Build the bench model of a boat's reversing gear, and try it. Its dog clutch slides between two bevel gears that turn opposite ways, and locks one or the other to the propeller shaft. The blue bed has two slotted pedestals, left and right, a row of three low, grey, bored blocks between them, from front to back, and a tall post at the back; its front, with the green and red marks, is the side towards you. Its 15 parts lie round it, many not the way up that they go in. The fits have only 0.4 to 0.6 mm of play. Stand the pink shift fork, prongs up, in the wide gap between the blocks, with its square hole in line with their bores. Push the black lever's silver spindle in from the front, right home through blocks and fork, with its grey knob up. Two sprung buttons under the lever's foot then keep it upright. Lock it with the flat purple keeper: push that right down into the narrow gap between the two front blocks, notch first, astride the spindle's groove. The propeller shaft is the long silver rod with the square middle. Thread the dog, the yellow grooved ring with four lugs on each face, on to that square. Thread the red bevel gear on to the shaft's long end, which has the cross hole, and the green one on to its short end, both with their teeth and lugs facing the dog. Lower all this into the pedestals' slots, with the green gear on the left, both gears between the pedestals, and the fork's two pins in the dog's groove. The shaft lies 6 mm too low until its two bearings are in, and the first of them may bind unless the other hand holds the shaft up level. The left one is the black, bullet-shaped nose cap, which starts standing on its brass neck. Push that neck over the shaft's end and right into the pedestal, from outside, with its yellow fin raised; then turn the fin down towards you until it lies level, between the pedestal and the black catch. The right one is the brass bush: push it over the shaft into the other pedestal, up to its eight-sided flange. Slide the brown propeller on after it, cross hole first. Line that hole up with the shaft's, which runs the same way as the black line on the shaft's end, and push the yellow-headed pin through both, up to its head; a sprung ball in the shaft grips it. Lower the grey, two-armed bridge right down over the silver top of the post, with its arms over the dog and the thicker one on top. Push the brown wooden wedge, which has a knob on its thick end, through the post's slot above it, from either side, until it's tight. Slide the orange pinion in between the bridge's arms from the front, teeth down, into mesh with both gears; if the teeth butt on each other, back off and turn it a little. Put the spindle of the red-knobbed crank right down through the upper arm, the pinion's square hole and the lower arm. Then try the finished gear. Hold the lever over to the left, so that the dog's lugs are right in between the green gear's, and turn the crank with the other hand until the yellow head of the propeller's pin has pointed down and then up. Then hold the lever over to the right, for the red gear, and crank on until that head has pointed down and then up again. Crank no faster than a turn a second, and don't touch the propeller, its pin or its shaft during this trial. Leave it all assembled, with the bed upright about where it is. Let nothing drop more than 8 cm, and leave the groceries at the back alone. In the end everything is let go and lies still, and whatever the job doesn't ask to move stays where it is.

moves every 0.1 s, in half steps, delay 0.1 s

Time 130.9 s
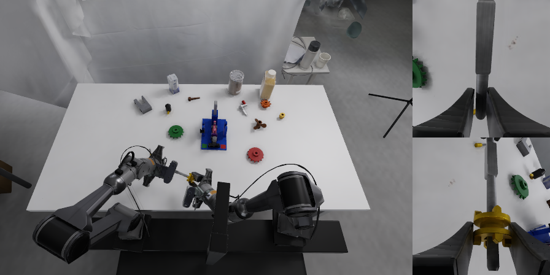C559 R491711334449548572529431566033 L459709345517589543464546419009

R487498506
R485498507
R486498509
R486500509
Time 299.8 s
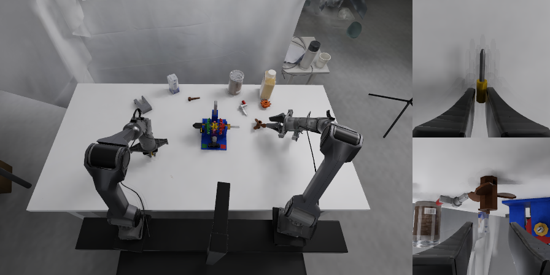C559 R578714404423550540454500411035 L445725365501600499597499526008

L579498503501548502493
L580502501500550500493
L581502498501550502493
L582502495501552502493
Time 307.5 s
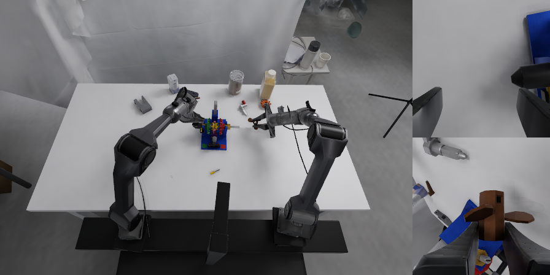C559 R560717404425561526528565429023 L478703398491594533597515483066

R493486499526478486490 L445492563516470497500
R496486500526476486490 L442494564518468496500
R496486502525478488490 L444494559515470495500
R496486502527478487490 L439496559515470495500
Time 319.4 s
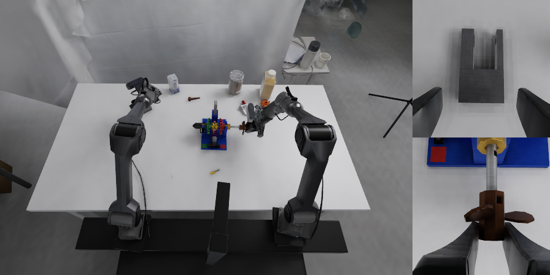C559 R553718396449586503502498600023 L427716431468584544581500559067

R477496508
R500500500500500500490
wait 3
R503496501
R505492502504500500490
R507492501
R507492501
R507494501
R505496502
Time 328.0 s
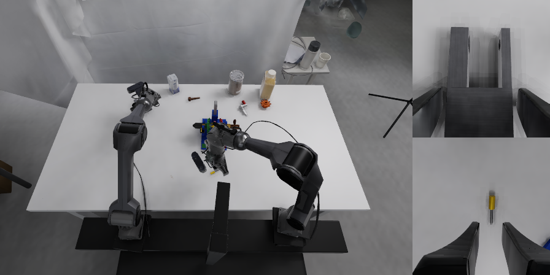C559 R514712346498600497454502589022 L424728436469584543581500558067

R486518504505500496500 L493502508
R486518504 L493502508
R489516505 L493500510
R494512507 L493498510
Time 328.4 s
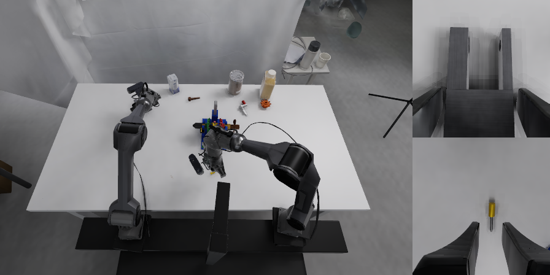C559 R512714345499600498454502589022 L424729437469585543581500558067

R498508510 L494498507504500500500
R499506512 L494498507
R498506510 L496498506
R500506509 L495500503
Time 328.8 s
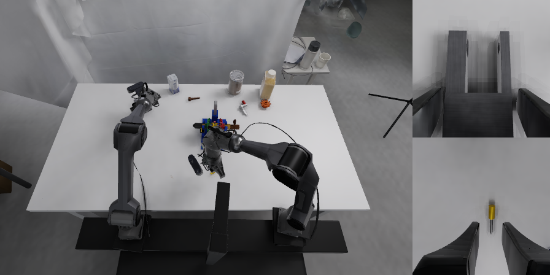C559 R511714345500600498455501589022 L424729438469584544582500558067

R500506509 L496500502
R500504504
hold
hold
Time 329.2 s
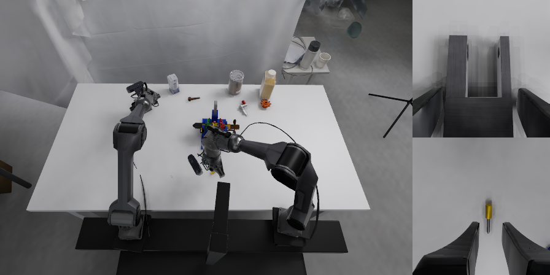C559 R511715346500600499454501589022 L423728438469583545582499558067

hold
hold
R505518497
R509536496499502498500
R510554493
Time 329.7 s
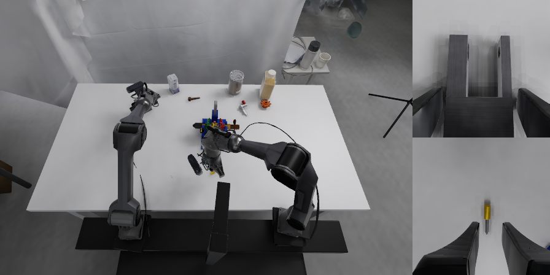C559 R511716346500600500454500589022 L423728438469584545581499558067

R510560493
R506554495
R505534496
R505528496
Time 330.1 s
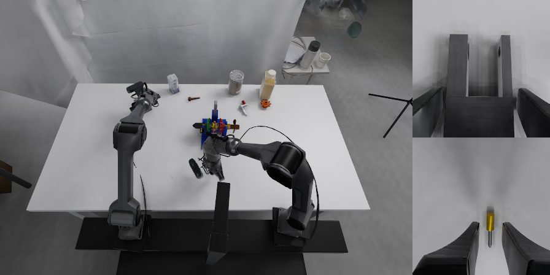C559 R512724346500600500455501589022 L423729438469584545581499558067

R506526495
R506528495
R506526495
R506522495
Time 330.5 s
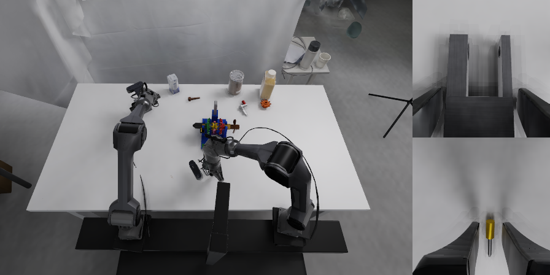C559 R512728346500600500455500589022 L423729438469584545581499558067

R508520494
R503512497
R500506500500498500500
hold
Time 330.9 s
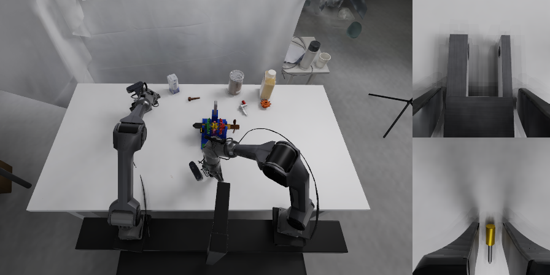C559 R512730346500600500455501589022 L423729438469584545581499558067

hold
hold
hold
hold
R501500497500500500478
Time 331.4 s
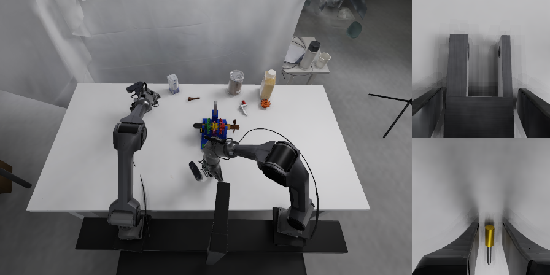C559 R511730346500600500455500589022 L423729438469584545581499558067

R501500497500500500478
R501500497500500500492
R502500499499500498492
R502500499499500498492
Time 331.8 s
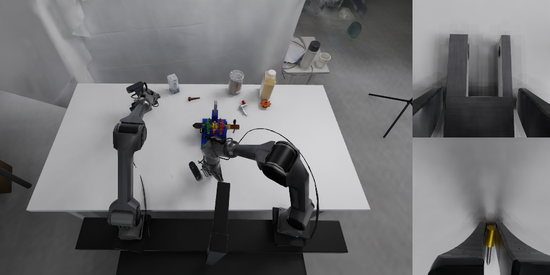C559 R511730346500600500455500589008 L423729438469584545581499558067

hold
R500480500
R501460502501500502492
R499442507503506503492
R498432514506512504492
R495438527511526504492
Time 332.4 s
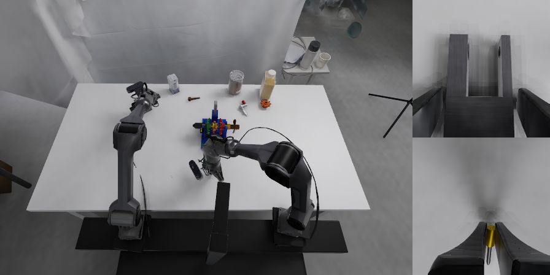C559 R511726346500600501456499590008 L423729438469584545581499558067

R495448533515536504492
R496454539518544505492
R495456542520546506492
R498454543521546508492
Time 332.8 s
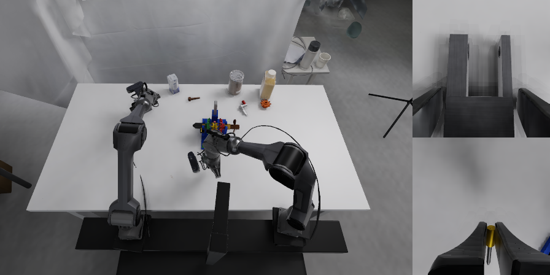C559 R511719351499600509473491596008 L423729438469584545581499558067

R500454544521546508492
R502452543522546510492
R504452542520546510492
R506452541521546512492
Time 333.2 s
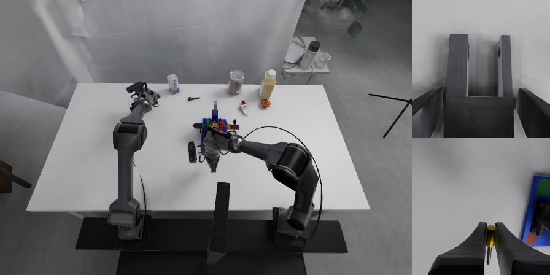C559 R511713358499598522501478598008 L423729438469584545581499558067

R507452543523546511492
R509454544523546511492
R511454543523546511492
R513454542524546513492
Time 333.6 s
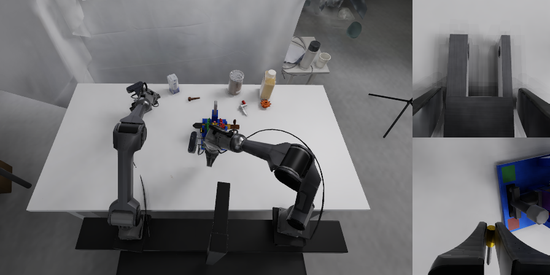C559 R513708364501594533526468591008 L423729438469584545581499558067

R514454544524546513492
R516456545525544515492
R519456546525544515492
R521458545525544517492
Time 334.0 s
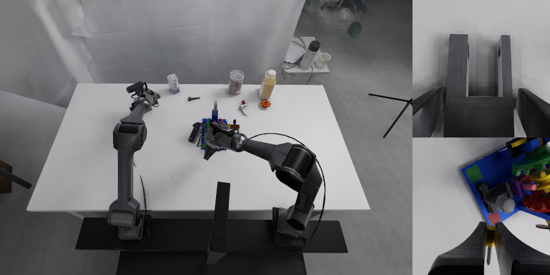C559 R514704370504590543546460580008 L423729438469584545581499558067

R521460545527544516493
R524462546527544516492
R526464547527544516493
R529466548528544518492
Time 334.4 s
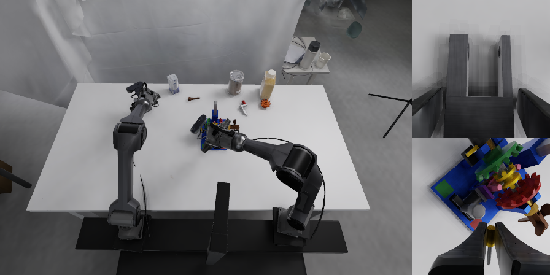C559 R516700376508584553565455561008 L423729438469584545581499558067

R532468549528544518493
R532474549528544518493
R533478548528542518493
R535484548527542516493
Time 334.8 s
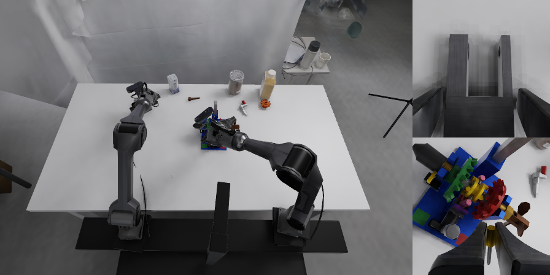C559 R520696383512576563581455538008 L423729438469584545581499558067

R538488549527542516493
R540494550530540517493
R540494550530540517493
R541498551531538519493
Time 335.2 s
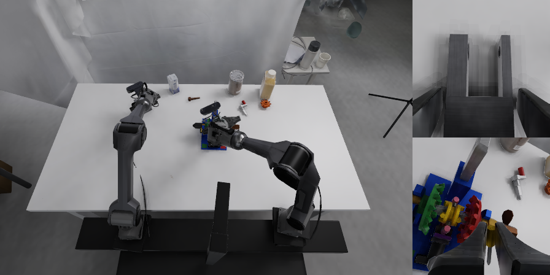C559 R524695391520566572592461510008 L423729438469584545581499558067

R541502551531536519493
R543508551531536519493
R539510546528532518493
R533510538522524514493
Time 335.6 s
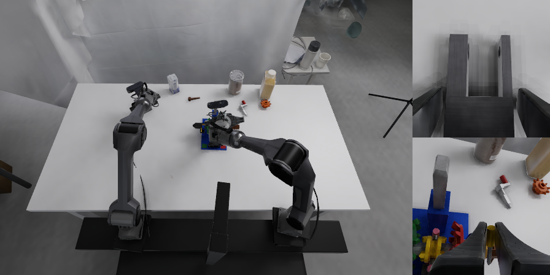C559 R529696398526558577595470490008 L423729438469584545581499558067

R529510529518520511493
R526512523515516509493
R522512519512512508493
R521512517510510507493
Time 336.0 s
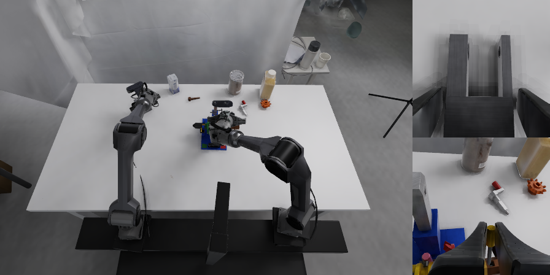C559 R532698403530553579595479478008 L423729438469584545581499558067

R517510514509510505493
R512512508506508504493
R509512500505504502493
R508512498
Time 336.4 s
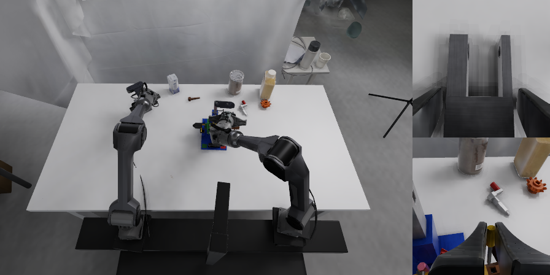C559 R533700404532551580595483473008 L423729438469584545581499558067

R506508499
R503502501
R503500503
R505500502
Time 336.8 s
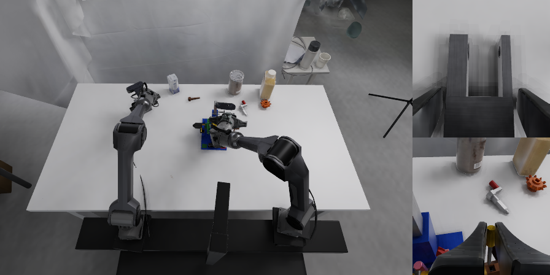C559 R534701404532550580595484473008 L423729438469584545581499558067

R505500502
R505500502
hold
hold
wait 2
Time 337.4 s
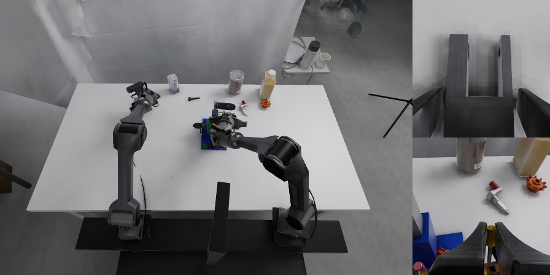C559 R534702404532550581595483473008 L423729438469584545581499558067

hold
R508500503497504499493
R513500505495506498493
R514500507493506499493
R513500505493506499493
R510500502495504498493
R503502501
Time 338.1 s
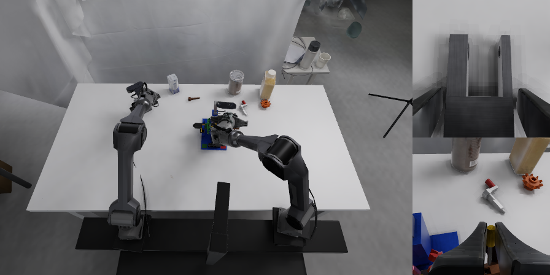C559 R536702404534552578594481472008 L423729438469584545581499558067

R496502500500498500493
R496500500
R496498500
R496498500
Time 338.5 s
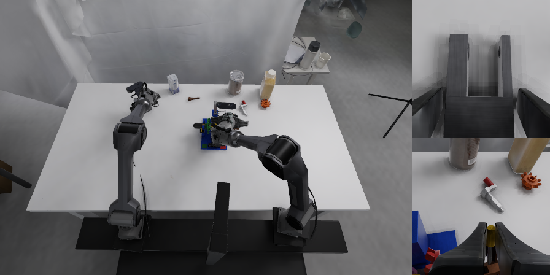C559 R536703404535552578594480472008 L423729438469584545581499558067

R496498500
R496498500
R496498502
R496498502
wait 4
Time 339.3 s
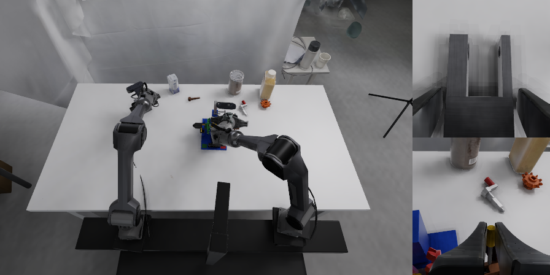C559 R535703404534552578594480472008 L423729438469584545581499558067

hold
R495498498
R492498497501498502493
R492498497
R495498498
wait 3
R499500498
R501502497
R500506496
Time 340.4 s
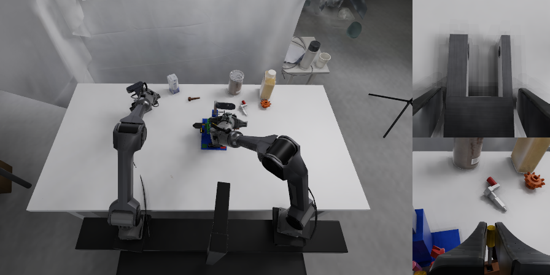C559 R535703404533552578594481473008 L423729438469584545581499558067

R499508494498500501493
R501506497492500502493
R503506503487498501493
R503506505481498502493
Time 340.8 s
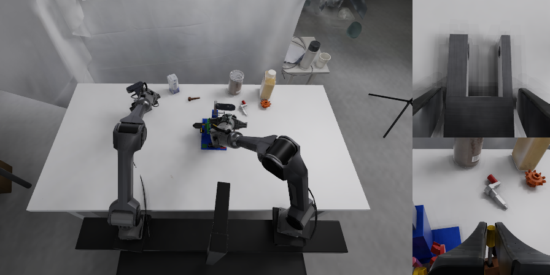C559 R535704403533554578594481474008 L423729438469584545581499558067

R502504510480498505493
R502504510478498506493
R502506510478498506493
R501506511478498506493
